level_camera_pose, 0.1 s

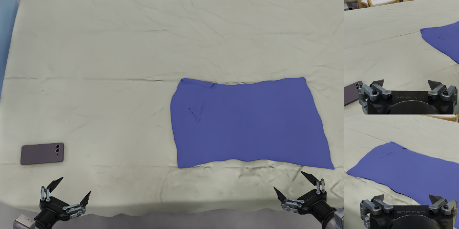R 345 964 154, -34 64 69, 88 -5 47, 95. L -283 964 139, 32 61 73, 91 3 -42, 94. Camera 1122, 0 94 35, 100 0 0
R586741288466564569588495547095 L429741285532561573591503458094

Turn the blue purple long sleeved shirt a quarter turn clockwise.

R597747292460572557576492564080 L445747289542567561579506439080
